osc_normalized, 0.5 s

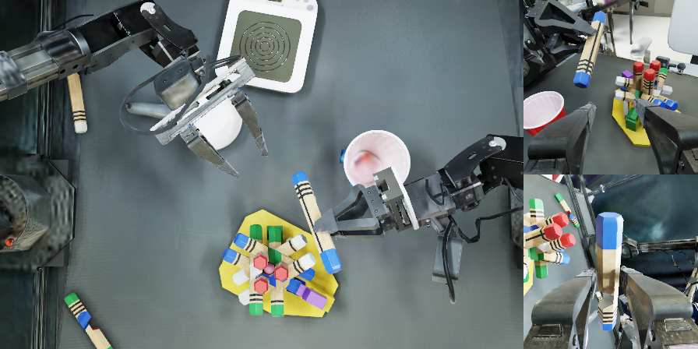R -18 -50 230, -40 90 -17, 27 29 92, 22. L 72 52 207, -79 -58 -18, -58 81 -7, 37. Camera 7 -5 863, 7 6 -100, 0 -100 -6

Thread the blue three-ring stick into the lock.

[-0.057, 0.046, 0.009, -0.021, 0.090, 0.123, 1.00, -0.076, -0.105, -0.030, -0.030, 0.016, -0.041, -0.22]
